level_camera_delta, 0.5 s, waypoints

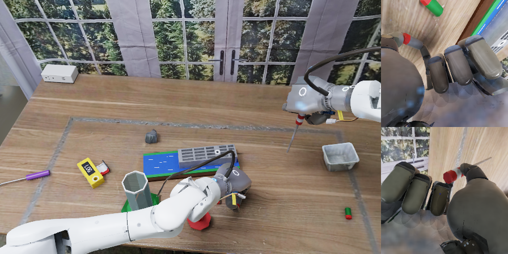R 302 593 544, 38 81 45, 67 9 -74, 12, tips -52 -152 228, -54 -177 230, -27 -144 133, -6 -146 124, 10 -148 125. L 144 847 417, 0 100 0, 38 0 92, 31, tips -63 144 223, -63 186 224, -29 150 123, -9 152 120, 9 156 115. Camera 878, 0 76 65, 100 0 0

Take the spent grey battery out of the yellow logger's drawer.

R500500501500500499488t500501500i500501500r500500500 L500514498500501501511t497495501i498503501
